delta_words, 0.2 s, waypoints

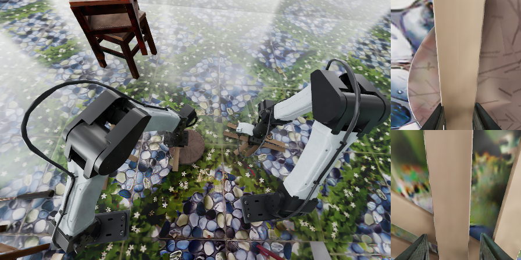R 321 702 270, 0 100 -1, 28 0 96, 44. L -49 678 231, 0 100 0, 100 0 -3, 24. Camera 724, 5 91 41, 100 -5 0

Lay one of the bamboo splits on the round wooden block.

R close 5 L right 0 tipaway 0 close 24
